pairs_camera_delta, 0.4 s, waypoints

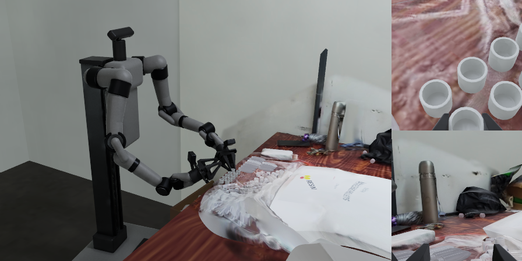R 93 136 1753, 86 -50 14, 36 38 -85, 35. L 166 178 1859, 34 74 -57, -92 14 -37, 18. Camera 821, 0 -94 -34

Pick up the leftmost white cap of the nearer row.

R: position x=+0 y=+0 z=+2 rotation rx=-0.1 ry=-0.2 rz=+0.1 grip=+1 | L: position x=-1 y=-56 z=-21 rotation rx=-2.1 ry=-2.2 rz=+5.5 grip=-5
